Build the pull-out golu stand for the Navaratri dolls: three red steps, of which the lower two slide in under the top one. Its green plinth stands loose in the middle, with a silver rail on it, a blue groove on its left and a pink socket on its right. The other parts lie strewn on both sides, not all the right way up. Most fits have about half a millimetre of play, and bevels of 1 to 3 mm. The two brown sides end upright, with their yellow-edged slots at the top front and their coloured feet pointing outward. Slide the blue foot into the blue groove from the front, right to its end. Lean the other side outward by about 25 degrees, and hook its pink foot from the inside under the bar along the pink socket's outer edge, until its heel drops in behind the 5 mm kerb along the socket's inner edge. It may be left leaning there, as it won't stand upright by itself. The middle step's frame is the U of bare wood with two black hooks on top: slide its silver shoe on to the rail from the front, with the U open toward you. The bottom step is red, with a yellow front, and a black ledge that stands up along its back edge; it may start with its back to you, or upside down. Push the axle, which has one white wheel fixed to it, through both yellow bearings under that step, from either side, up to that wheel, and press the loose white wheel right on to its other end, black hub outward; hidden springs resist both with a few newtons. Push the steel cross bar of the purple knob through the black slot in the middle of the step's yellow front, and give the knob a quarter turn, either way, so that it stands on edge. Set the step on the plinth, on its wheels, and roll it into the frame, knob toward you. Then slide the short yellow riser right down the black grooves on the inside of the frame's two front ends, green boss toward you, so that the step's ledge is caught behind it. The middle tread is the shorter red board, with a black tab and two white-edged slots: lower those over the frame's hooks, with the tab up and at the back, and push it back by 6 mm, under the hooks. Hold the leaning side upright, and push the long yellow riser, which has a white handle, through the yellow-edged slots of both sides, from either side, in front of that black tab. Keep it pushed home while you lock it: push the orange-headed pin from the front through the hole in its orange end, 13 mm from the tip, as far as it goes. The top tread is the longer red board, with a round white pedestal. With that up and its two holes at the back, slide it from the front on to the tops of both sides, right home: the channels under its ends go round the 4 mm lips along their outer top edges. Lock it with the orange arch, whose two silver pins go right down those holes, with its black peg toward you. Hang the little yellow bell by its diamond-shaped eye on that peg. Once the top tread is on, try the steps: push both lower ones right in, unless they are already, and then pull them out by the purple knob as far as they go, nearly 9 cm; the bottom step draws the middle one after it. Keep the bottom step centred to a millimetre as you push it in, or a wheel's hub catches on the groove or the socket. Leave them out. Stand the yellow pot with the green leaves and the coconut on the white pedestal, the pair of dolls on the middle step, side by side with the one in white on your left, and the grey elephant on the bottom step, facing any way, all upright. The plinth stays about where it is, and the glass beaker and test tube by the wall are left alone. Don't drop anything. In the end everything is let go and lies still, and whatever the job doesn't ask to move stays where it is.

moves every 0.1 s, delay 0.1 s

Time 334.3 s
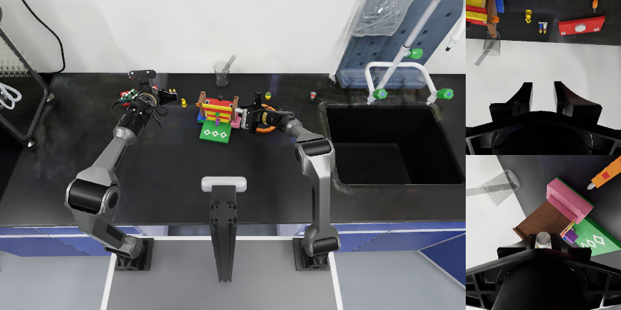C561 R516736433433545559486570430019 L441687414496560580400502493029

R494494499501498501490
R494495499
R494495499
R496496500500499501490
R499498500
R501500500499501501490
R502500500
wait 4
L503507506500502498506
L507515512500504497506
